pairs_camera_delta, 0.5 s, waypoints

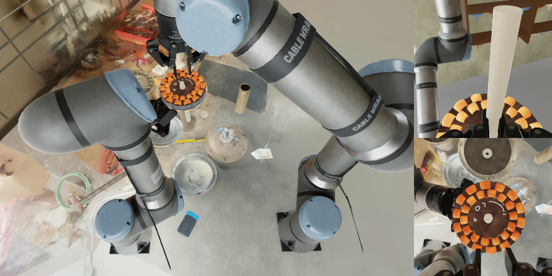R -58 -160 588, -2 45 89, 98 -16 10, 30. L -64 -114 727, 83 -25 -49, 6 -85 52, 13. Camera 973, 1 -52 -85

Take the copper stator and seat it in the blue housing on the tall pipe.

R: position x=-10 y=-1 z=+58 rotation rx=-4.2 ry=+2.3 rz=-1.0 grip=-1 | L: position x=+0 y=+0 z=+0 rotation rx=+0.2 ry=+0.0 rz=+0.0 grip=-12
